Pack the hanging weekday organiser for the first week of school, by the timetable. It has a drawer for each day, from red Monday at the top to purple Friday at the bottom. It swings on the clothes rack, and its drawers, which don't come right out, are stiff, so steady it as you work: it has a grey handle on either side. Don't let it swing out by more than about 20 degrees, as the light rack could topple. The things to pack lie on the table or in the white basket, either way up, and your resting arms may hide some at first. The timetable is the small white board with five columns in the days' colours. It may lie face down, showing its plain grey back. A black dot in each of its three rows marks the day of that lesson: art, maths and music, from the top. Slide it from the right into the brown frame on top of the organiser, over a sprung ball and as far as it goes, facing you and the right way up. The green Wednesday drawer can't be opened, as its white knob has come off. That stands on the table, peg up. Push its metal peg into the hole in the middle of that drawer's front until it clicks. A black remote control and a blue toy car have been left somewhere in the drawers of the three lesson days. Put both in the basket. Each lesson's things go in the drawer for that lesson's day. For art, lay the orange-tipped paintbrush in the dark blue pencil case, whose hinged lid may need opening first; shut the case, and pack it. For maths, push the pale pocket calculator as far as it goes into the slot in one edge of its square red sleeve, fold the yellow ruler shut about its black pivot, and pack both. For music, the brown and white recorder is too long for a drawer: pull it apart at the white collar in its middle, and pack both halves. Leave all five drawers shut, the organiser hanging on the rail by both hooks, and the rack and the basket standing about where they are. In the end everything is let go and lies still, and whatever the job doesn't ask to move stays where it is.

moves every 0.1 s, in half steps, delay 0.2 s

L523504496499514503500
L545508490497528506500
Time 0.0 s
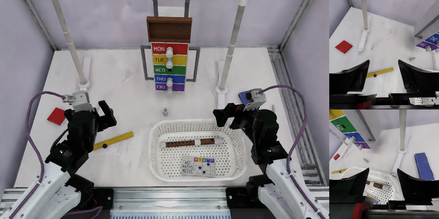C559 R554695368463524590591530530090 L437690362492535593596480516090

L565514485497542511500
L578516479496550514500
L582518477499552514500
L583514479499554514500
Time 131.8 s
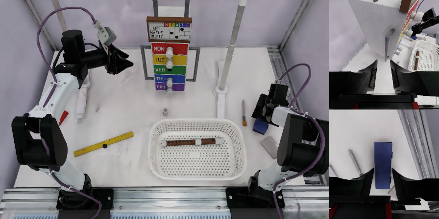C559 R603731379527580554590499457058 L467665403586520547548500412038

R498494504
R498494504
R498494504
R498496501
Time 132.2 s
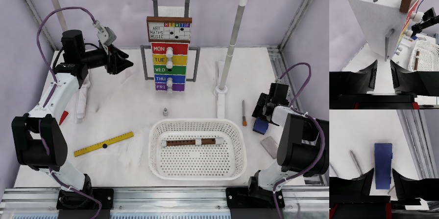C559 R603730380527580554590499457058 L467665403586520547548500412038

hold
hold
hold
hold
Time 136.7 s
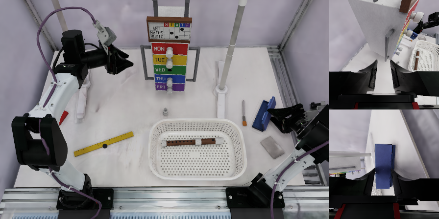C559 R609724381466536587541589479050 L467665403586520547548500412038

R475504485505492513490
R475504485504492511490
R475506485502490511490
R474508483502490511490
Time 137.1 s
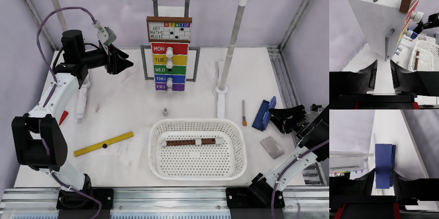C559 R609724381465531588537591483050 L467665403586520547548500412038

R477508485500492512490
R483506487500494507490
R491504493
R496504498
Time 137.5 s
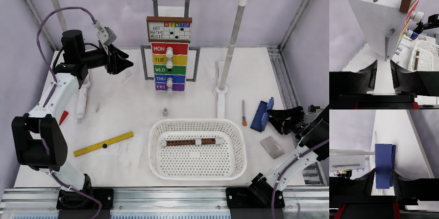C559 R607724379461528588533593485050 L467665403586520547548500412038

hold
hold
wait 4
R500502500498500501514
R500502500498500501509
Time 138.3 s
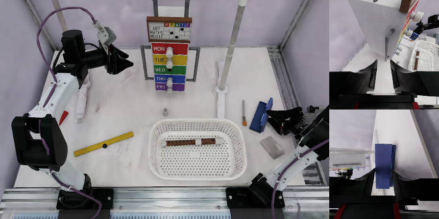C559 R606724379460528587533593485050 L467665403586520547548500412038

R500502500498500501509
hold
R504498502
R504496502
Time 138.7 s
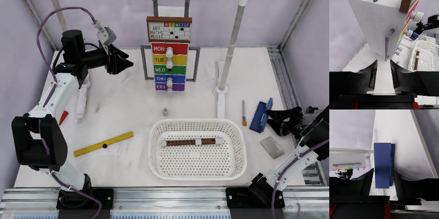C559 R606725378459528587532593484059 L467665403586520547548500412038

R508492502500502493500
R515490503502502487500
R517488502500502484500
R522482501499502482500
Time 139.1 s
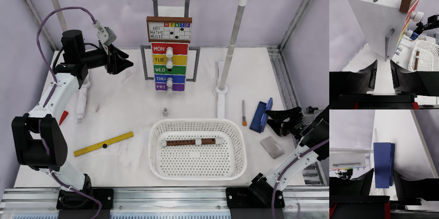C559 R605725378459529587532593484059 L467665403586520547548500412038

R527476503498504478500
R533472504498504478500
R533470504497504476500
R533468504497504476500
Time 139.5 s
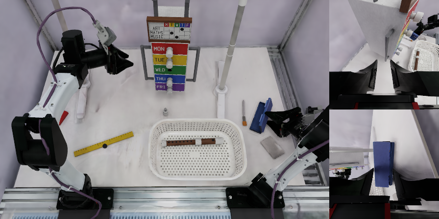C559 R605725377459532586535592483059 L467665403586520547548500412038

R530466503496504477500
R529466502496506477500
R527462503495504475500
R525460504495504475500
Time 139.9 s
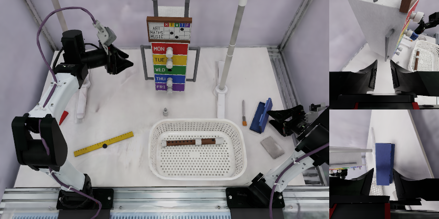C559 R607723377462537585542589480059 L467665403586520547548500412038

R526458505494504474500
R526456505495504473500
R525448504493504469500
R527440503491504466500
